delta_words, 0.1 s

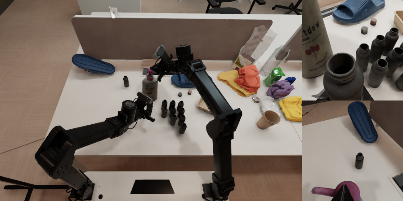R 15 587 597, -83 43 36, 40 0 92, 0. L 1 727 463, 56 43 71, 79 -3 -61, 30. Camera 863, 1 82 57, 100 -2 0

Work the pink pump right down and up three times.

R right 0 tipaway 0 L right 28 down 18 near 20 tipaway 2 cw 4 tipright 1 close 30
